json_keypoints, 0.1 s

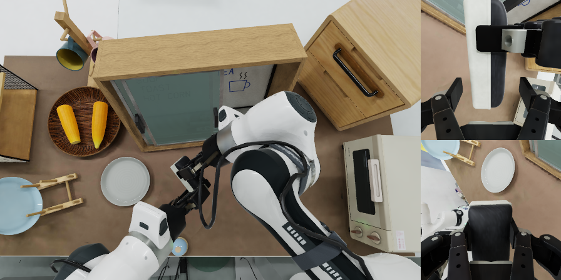R 486 72 281, -30 62 -73, 54 -51 -66, 49. L 437 40 277, 52 -47 -71, 34 -65 68, 76. Camera 472 21 891, 15 -2 -99, 0 -100 2
{"right": {"points": [522.2, -2.4, 368.0, 467.2, 89.4, 303.7, 504.6, 54.1, 258.1]}, "left": {"points": [374.0, 96.4, 361.5, 453.2, 8.8, 309.2, 420.7, 70.5, 243.9]}}

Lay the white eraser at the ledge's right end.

{"right": {"points": [522.2, -2.3, 368.1, 478.0, 79.2, 290.5, 493.7, 64.3, 271.3]}, "left": {"points": [348.6, 122.7, 395.7, 427.7, 36.0, 342.0, 395.3, 98.3, 277.8]}}
